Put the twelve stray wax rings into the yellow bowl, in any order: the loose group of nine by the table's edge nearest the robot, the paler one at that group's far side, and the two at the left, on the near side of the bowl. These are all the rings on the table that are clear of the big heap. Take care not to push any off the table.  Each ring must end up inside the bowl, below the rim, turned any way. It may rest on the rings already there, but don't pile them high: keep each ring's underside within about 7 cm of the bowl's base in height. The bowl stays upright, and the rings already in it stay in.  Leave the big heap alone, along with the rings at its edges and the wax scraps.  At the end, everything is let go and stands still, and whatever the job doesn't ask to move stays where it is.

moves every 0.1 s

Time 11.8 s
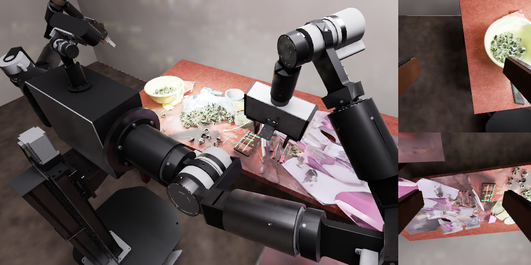C545 R547611357515595527420496560074e575583277 L380628548534582546581499442075e307617557

L506503498499500500500e506500501
L524511492495499501500e523500503
L545522483491498502500e545501504
L562533472488497503500e565504502
L574544459487496505500e580508496
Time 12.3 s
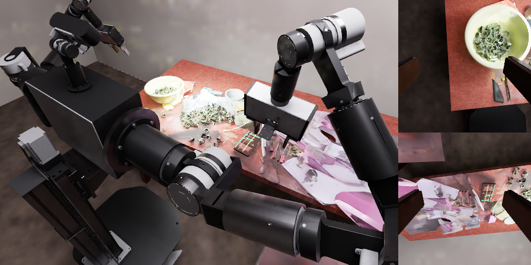C545 R547611357515595527420496560074e575583277 L402639538529589534584493447075e328619557

L578553446487495507500e590511487
L576559435488493508500e593515477
L568562426491493508500e591517467
L557560423494493508500e582519460
L546555424496493507500e573518455
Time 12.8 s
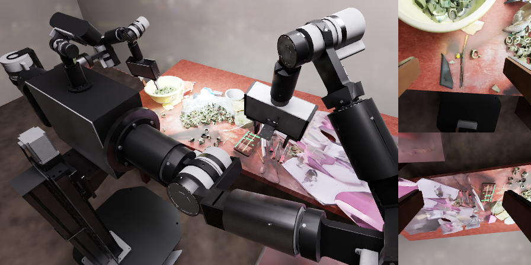C545 R547611357515595527420496560074e575583277 L439671502512597521592497461075e373627543

L533545433497495505500e556516458
L522534447499496503500e541513465
L510519469500498502500e523507479
L503507488e508502492
L501501498
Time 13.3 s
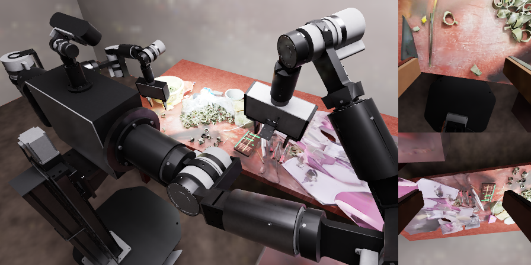C545 R547611357515595527420496560074e575583277 L447683483507598520594500465075e390631529

hold
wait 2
L500502499499498500500e500501500
L501507497498493499500e500503500
L503513494496488499500e500505499
L503517491494483499500e500507499
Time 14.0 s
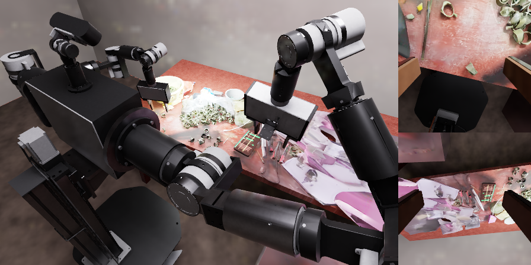C545 R547611357515595527420496560074e575583277 L448687481506599516598497479075e390633529

L503521490493479500500e500509498
L504523489493477500500e501510498
L504524488494476500500e500510498
L503524489494476501500e500510498
L503522490494477501500e499510498
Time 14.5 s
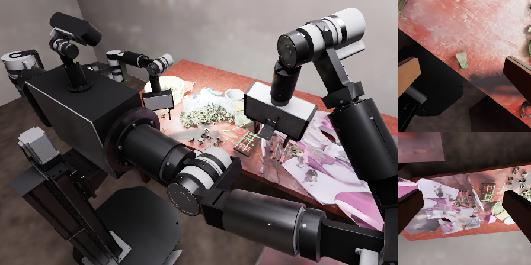C545 R547611357515595527420496560074e575583277 L450700475501600505597497525075e390638528

L503518491495481501500e499509499
L502514493496486501500e499506499
L501509496498492501500e499504500
L500503499500497500500e500502500
hold
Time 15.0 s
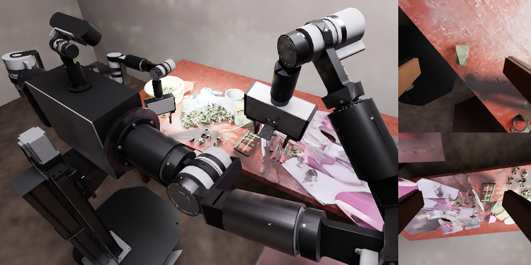C545 R547611357515595527420496560074e575583277 L451705472500600500591500542075e390640528

hold
hold
hold
L500504501499500500460
L500509501499500500460
L500510501500500500475
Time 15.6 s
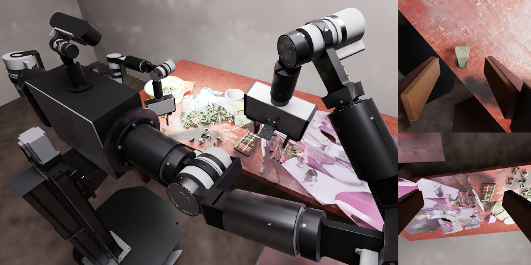C545 R547611357515595527420496560074e575583277 L451707472500600500591500542036e389642528

L499510500500500501488
L499505500500500501495
hold
hold
hold
L500506500
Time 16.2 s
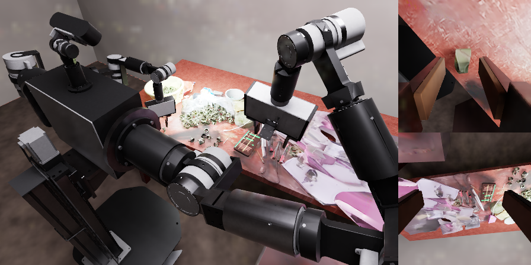C545 R547611357515595527420496560074e575583277 L451709472499600500591501542030e389643528

L500511500
L500512500
L500512500
L500509500
L500506500
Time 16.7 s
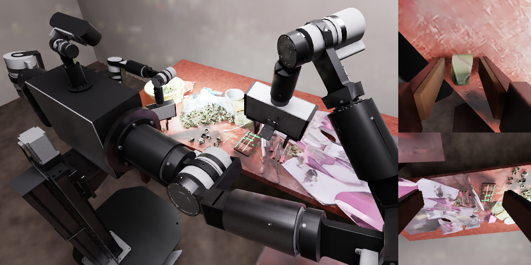C545 R547611357515595527420496560074e575583277 L451715472499600500591501542030e388646527

L500503500500500500471
L500501500500500500471e499496502
L500500500500500500488e500495502
L500500501500500500488
L500500501500500500488
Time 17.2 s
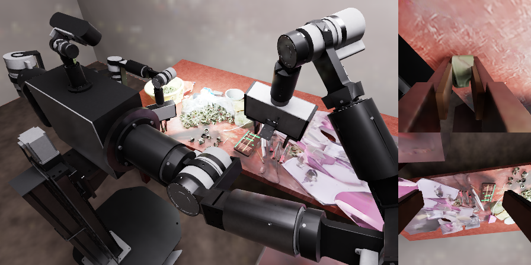C545 R547611357515595527420496560074e575583277 L451715472499600499591501542013e388644528

L500484500
L500469500
L499457509500492499490
L498450518500483499490
L497452527500487500490
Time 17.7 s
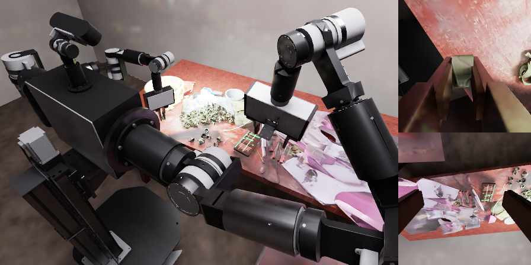C545 R547611357515595527420496560074e575583277 L450695478500600499584501555013e387635531

L496455533500492500490
L496459537500496500490
L495462540
L494465542
L494467544
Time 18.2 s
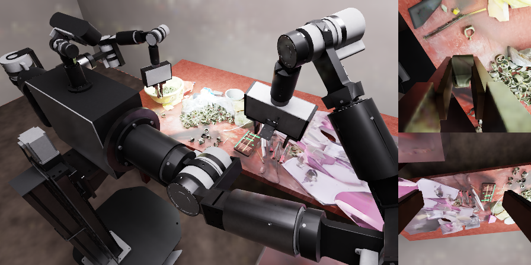C545 R547611357515595527420496560074e575583277 L447675499499600499581501559013e378623539

L497482526
L500496506
hold
hold
L504512531499495499490e487506508
L501542604499485498490e460521523
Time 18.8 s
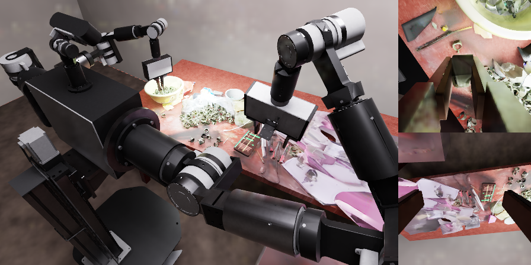C545 R547611357515595527420496560074e575583277 L448677516501600499577500564013e372622543

L478568659500478500490e440532530
L476544599501485501490e463520517
L477528556501491502490e478511508
L486517535501496501490e488506504
L494505509
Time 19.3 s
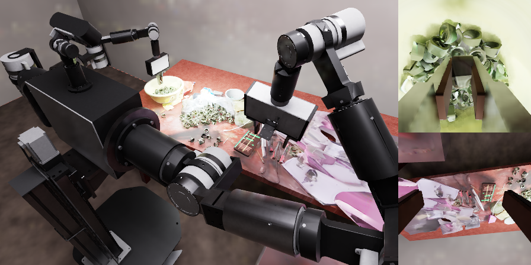C545 R547611357515595527420496560074e575583277 L438695557500600500563500578013e356631551

hold
hold
hold
L500504500
L500508500
L500510500
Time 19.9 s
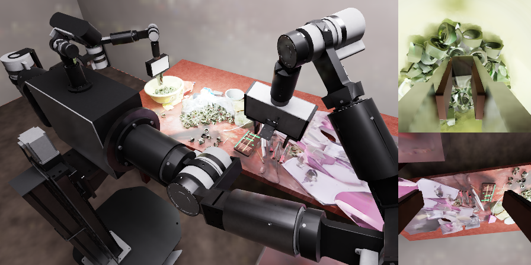C545 R547611357515595527420496560074e575583277 L438697557500600500563500578013e355632551

L500510500
L500510500
L500509500
L500505500499499500514
L500501500499499500512
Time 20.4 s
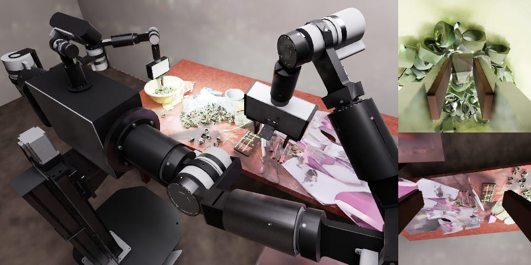C545 R547611357515595527420496560074e575583277 L438701557500600500563500578022e355634551

L500500500500500500505
hold
hold
hold
L500482500
L500464500
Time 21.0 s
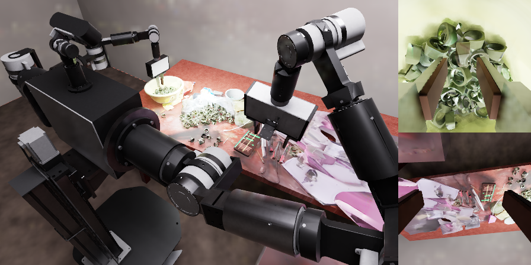C545 R547611357515595527420496560074e575583277 L438696557500600499563501578025e356632551

L503456487505506503511
L504455474509513506511
L504474483505508504500
L502494497
hold
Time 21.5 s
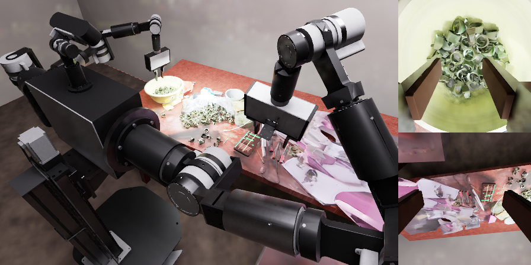C545 R547611357515595527420496560074e575583277 L439682550494600507571499571036e363622548

hold
hold
L505500485502503501500e509498496
L516502448506511506500e534495483
L522503412510518510500e558491466
L517504399514522511500e566489455
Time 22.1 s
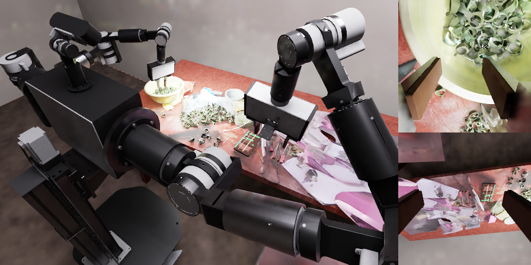C545 R547611357515595527420496560074e575583277 L445683523486597520583500556036e377620540

L507504413514520509500e557491454
L502503444509513505500e536494467
L501501478504505502500e514498486
L500500496
hold
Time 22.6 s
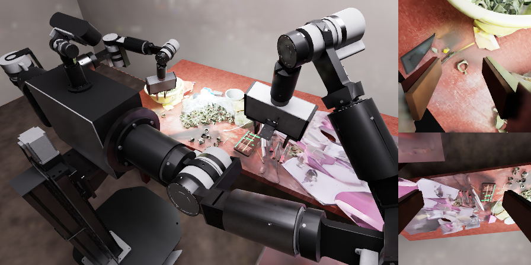C545 R547611357515595527420496560074e575583277 L446684504484593534591500542036e392619528

hold
hold
L502524501e500514501
L501569501e500540500
L498576499e499545499
L497537498e499522499
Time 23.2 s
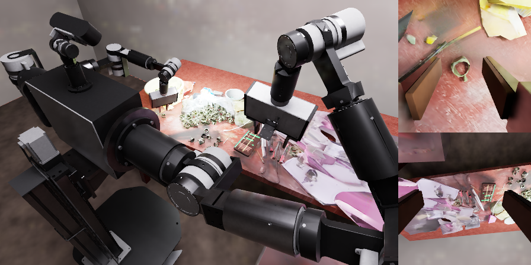C545 R547611357515595527420496560074e575583277 L447706504484593534591500542036e391630528

L498507499
hold
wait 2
L500502500499494496500
L499504500497488492500
L498504501496487491500
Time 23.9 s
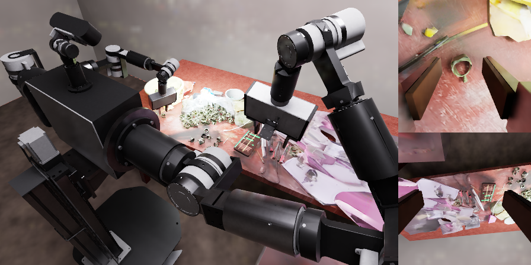C545 R547611357515595527420496560074e575583277 L446708504488595530585495553036e388633530

L498504501497487492500
L497504501497487492500
L498504501496487491500
L498508502498493495500
L498512503
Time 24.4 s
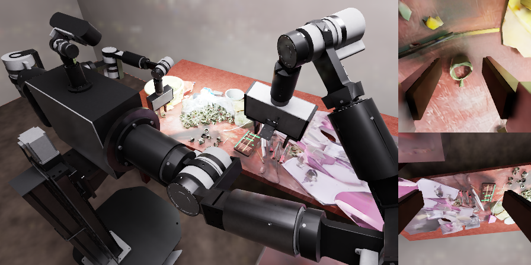C545 R547611357515595527420496560074e575583277 L445712504495597523572487568036e382637535

L499510502
L499507501
L500503500500500500464
L500500500500500500464
L500500500500500500479
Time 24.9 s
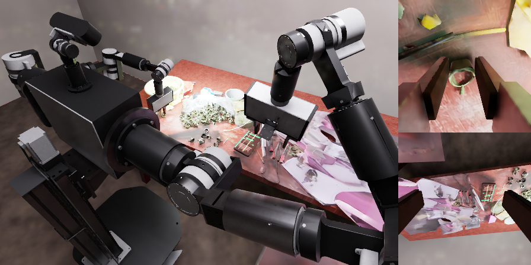C545 R547611357515595527420496560074e575583277 L445714505495597523572487568023e381638536

L500500500500500500479
L500500500500500500479
L501485497
L502469493
L503456500498495494490
L502448508496490488490
L501446514496488486490
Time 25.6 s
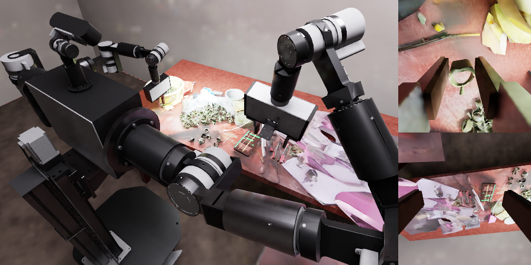C545 R547611357515595527420496560074e575583277 L446693506504598519563483576023e377629540

L501447517496488486490
L500448519498493492490
L500448521
L501470512
L501493502
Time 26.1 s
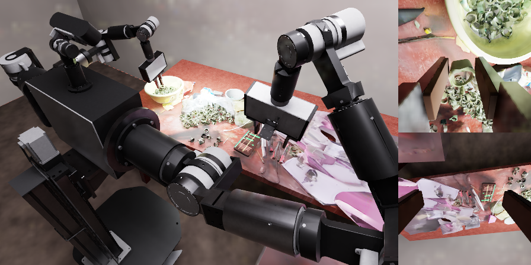C545 R547611357515595527420496560074e575583277 L446672513512598518554479581023e369620545

hold
hold
L506512525499497500490e491508505
L511542583498490499490e473523514
L498567628499485500490e459533519
L483559611501487502490e465527514
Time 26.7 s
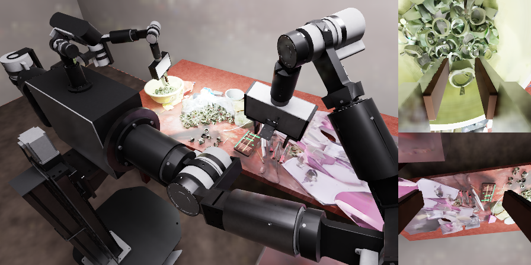C545 R547611357515595527420496560074e575583277 L447690551510598518542479588022e359627550

L487525545501495502490e486511505
L497504506
hold
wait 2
L500505501
L500509502
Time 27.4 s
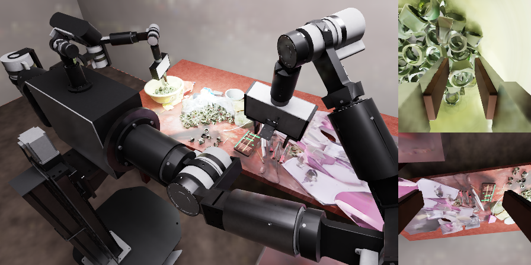C545 R547611357515595527420496560074e575583277 L445695558508598519540479589022e356631551

L500510502
L501510502
L501510502
L500509501
L500504501500500499514
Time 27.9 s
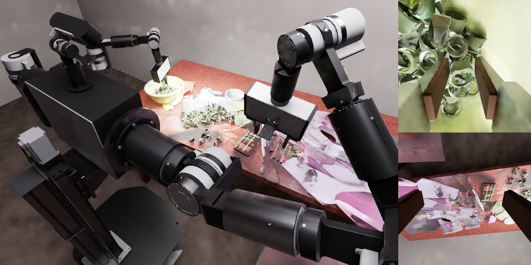C545 R547611357515595527420496560074e575583277 L446700559509598519540479589025e356633550

L500501500500500499512
L500500500500500500506
hold
hold
hold
L499482498
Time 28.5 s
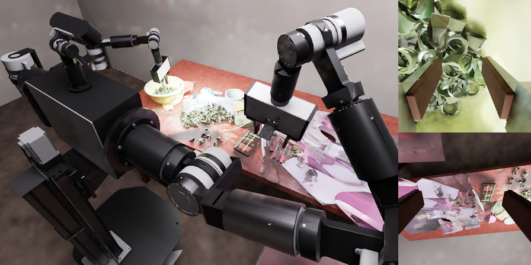C545 R547611357515595527420496560074e575583277 L445699558509598519540479589035e355632551

L498465497
L486457497500499500539
L473455496500499500539
L466458496500500499518
L460462495
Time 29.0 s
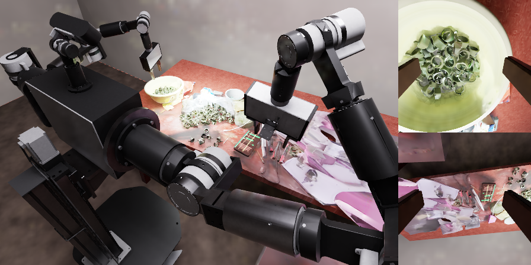C545 R547611357515595527420496560074e575583277 L433677556509598519540479589074e346623554

L456466495
L455468495
L455469494
L454470494
L454470495
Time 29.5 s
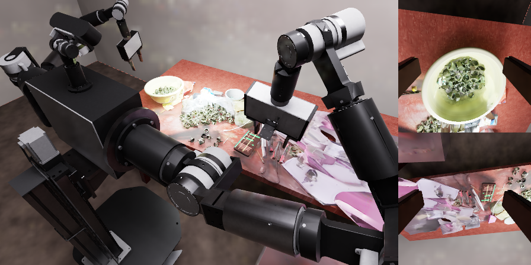C545 R547611357515595527420496560074e575583277 L408660552509598519540479589074e326617557

L456469495
L456469494
L455470494
L455470494
L455469494
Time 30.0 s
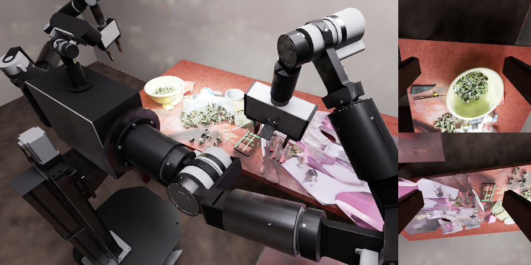C545 R547611357515595527420496560074e575583277 L382643548509598519539479590074e308612556

L475482497
L495496500
hold
hold
R500500504500501501500e500496503
R498499517499505504500e501486511
